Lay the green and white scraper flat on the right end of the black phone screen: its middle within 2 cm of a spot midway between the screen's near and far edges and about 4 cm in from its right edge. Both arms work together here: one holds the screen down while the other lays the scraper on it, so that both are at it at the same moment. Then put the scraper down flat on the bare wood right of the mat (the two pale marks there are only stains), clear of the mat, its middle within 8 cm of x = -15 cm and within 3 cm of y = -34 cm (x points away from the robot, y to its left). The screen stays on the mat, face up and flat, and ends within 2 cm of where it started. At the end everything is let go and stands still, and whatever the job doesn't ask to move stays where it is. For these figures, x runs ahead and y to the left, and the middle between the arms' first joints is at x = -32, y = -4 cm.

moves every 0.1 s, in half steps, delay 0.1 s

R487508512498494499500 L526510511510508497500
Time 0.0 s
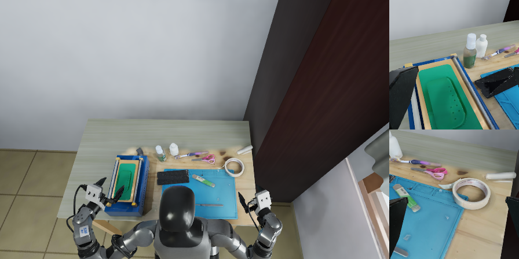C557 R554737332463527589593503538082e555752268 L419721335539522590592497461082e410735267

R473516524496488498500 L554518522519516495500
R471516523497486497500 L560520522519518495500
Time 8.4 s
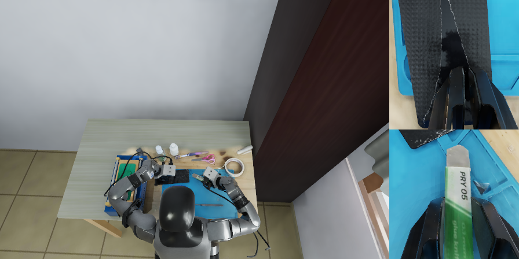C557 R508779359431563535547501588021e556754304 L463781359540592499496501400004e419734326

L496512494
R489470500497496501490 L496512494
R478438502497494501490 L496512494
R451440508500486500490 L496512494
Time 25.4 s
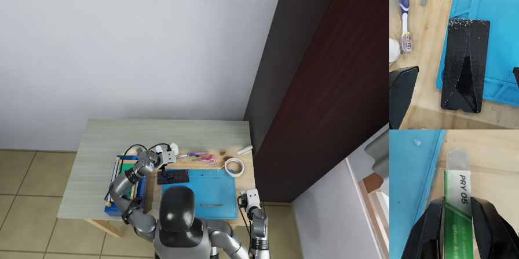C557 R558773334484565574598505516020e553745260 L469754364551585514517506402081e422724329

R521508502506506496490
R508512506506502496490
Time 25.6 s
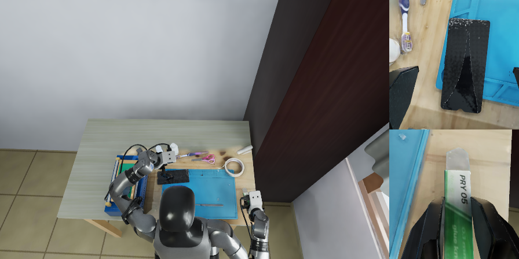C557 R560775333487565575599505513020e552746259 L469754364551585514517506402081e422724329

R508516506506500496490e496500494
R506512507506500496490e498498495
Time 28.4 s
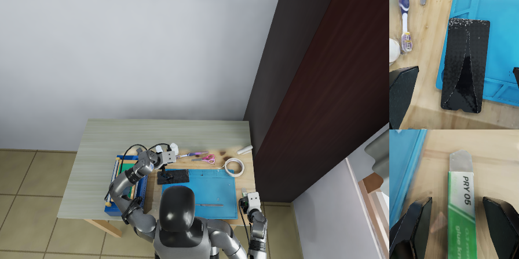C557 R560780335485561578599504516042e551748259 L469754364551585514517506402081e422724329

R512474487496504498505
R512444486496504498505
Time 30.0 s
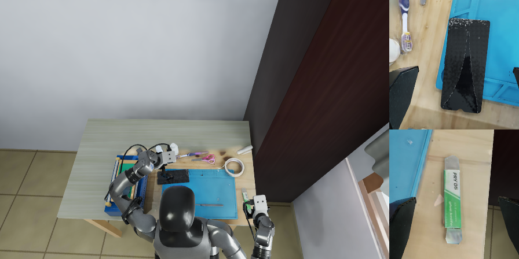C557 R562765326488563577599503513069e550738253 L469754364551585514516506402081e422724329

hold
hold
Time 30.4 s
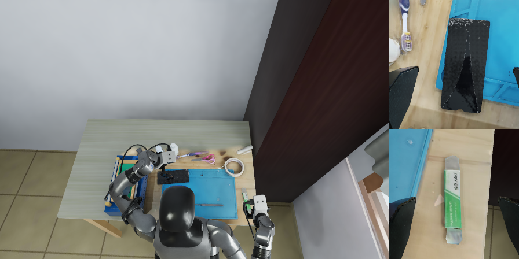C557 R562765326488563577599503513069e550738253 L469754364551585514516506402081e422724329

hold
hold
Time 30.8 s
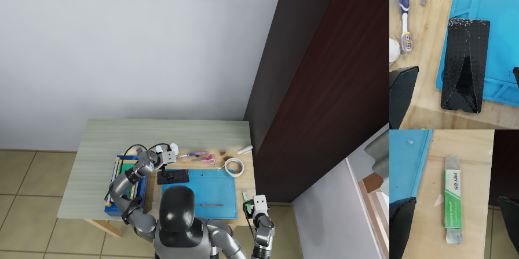C557 R562765326488563577599503513069e550738253 L469754364551585514516506402081e422724329

hold
hold
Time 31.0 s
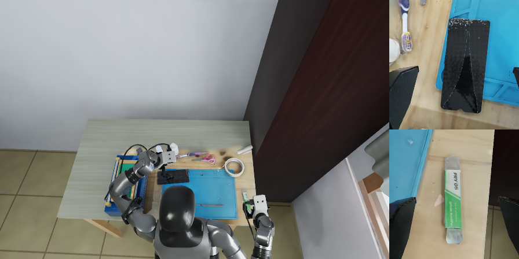C557 R562765326488563577599503513069e550738253 L469754364551585514516506402081e422724329

hold
hold
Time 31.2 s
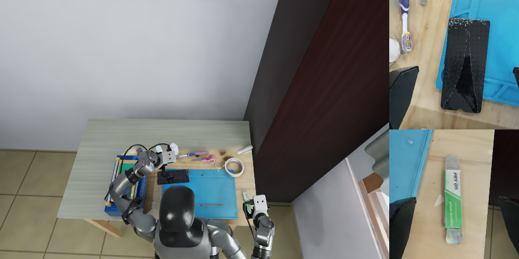C557 R562765326488563577599503513069e550738253 L469754364551585514516506402081e422724329

done
